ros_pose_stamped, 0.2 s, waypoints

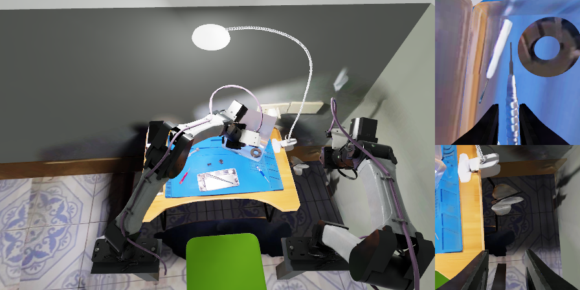R 252 -348 177, 49 2 -87, 1 -100 -1, 31. L 420 -101 26, 20 -50 -84, -90 25 -36, 17. Camera -179 45 891, 56 -3 -83, -2 -100 3
right_pose: {position: {x: 0.2522, y: -0.3482, z: 0.1765}, orientation: {x: -0.967, y: -0.005, z: -0.254, w: 0.006}}
right_gripper: {position: 0.0309}
left_pose: {position: {x: 0.4201, y: -0.1009, z: 0.0256}, orientation: {x: 0.547, y: -0.789, z: 0.273, w: 0.065}}
left_gripper: {position: 0.0174}

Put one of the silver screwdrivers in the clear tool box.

right_pose: {position: {x: 0.2521, y: -0.3482, z: 0.1765}, orientation: {x: -0.967, y: -0.004, z: -0.253, w: 0.006}}
right_gripper: {position: 0.0308}
left_pose: {position: {x: 0.4211, y: -0.1028, z: 0.0540}, orientation: {x: 0.541, y: -0.787, z: 0.291, w: 0.057}}
left_gripper: {position: 0.0170}
